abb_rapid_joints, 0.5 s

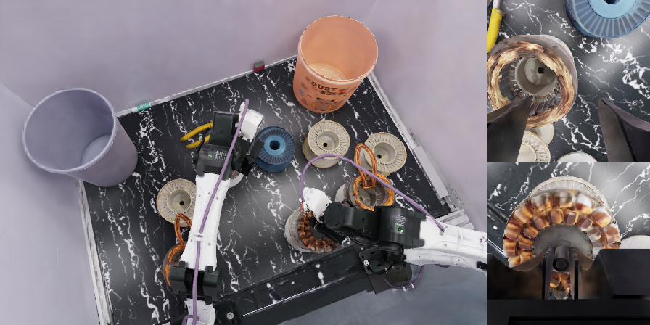R joints 57 66 63 -55 5 13, 149 -87 182, 36 38 -85, 69 -72 -3, 16. L joints -28 118 122 -65 12 18, 403 63 206, 34 -41 -85, -76 -65 1, 73. Camera 122 145 1045, 29 -11 -95, -33 -94 0
T_ROB_R: MoveAbsJ [57.5,66.3,62.6,-55.2,5.1,12.8], vmax, fine, tool0;
T_ROB_R: g_MoveTo 15.8;
T_ROB_L: MoveAbsJ [-28.3,117.9,122.1,-65.3,11.6,18.0], vmax, fine, tool0;
T_ROB_L: g_MoveTo 73.1;

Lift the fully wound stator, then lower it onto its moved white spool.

T_ROB_R: MoveAbsJ [57.6,66.4,62.3,-53.2,7.4,12.8], vmax, fine, tool0;
T_ROB_R: g_MoveTo 0.0;
T_ROB_L: MoveAbsJ [-28.4,117.7,122.4,-65.4,11.4,17.9], vmax, fine, tool0;
T_ROB_L: g_MoveTo 73.4;
